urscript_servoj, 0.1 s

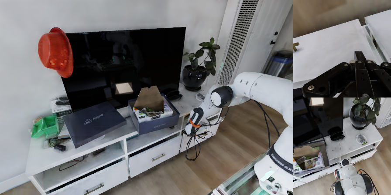R joints -11 96 -4 -71 -1 181 9, 583 -151 256, 18 -8 -98, 30 95 -2, 0. Camera -40 615 1229, 74 -40 -53, -47 -88 1
servoj([-0.1900, 1.6767, -0.0675, -1.2431, -0.0204, 3.1624, 0.1608])
rq_move(255)

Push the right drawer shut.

servoj([-0.1818, 1.7343, -0.0676, -1.1262, -0.0109, 3.1402, 0.1748])
rq_move(254)
